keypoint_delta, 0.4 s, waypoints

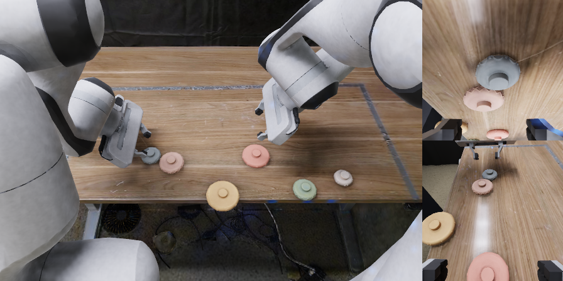R 137 629 556, -55 83 1, 2 0 100, 78. L -194 701 538, 68 73 0, 4 -3 100, 58. Camera 781, 0 79 62, 100 0 0

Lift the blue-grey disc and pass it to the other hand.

R497514510499498496495498496 L500515506502497507509492498
